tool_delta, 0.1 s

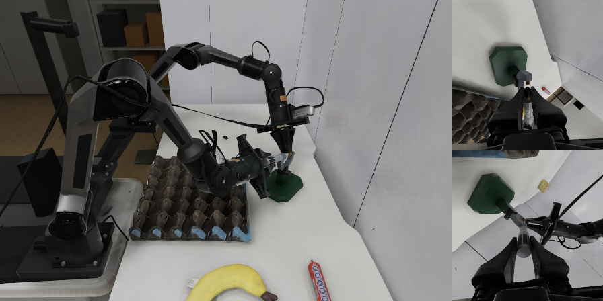R 112 450 618, 63 31 71, -36 -70 62, 24. L 179 470 707, 19 83 -53, 75 -47 -47, 11. Camera 598, 0 56 83, 100 0 0

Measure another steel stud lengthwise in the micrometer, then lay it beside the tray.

R500500500500500500493 L521467477515510494489
